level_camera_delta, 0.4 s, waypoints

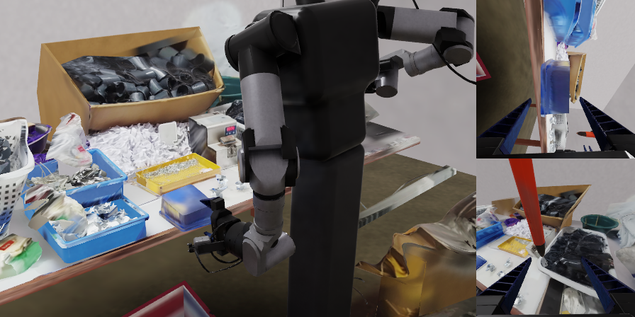R 225 552 1917, -86 24 45, 46 1 89, 103. L -94 786 1462, -63 7 77, -9 -100 1, 100. Camera 816, 0 38 92, 100 0 0

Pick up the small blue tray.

L487500513500500500459
